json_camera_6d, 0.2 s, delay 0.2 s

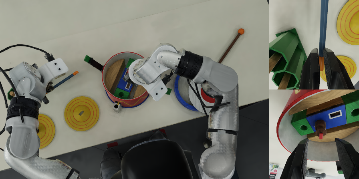R -5 -48 828, -23 -1 97, -69 71 -16, 36. L -255 -4 857, 8 18 98, 58 79 -19, 6. Camera 932, 0 -22 -98
{"right": {"position": [-0.005, -0.048, 0.828], "rotation": [0.688, 0.704, 0.174, -0.687, 0.710, -0.157], "gripper": 0.036}, "left": {"position": [-0.255, -0.004, 0.857], "rotation": [0.808, -0.587, 0.045, 0.584, 0.789, -0.192], "gripper": 0.006}}

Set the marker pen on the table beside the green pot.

{"right": {"position": [-0.005, -0.048, 0.827], "rotation": [0.689, 0.704, 0.173, -0.686, 0.710, -0.157], "gripper": 0.036}, "left": {"position": [-0.259, -0.003, 0.914], "rotation": [0.709, -0.700, 0.080, 0.702, 0.693, -0.163], "gripper": 0.000}}
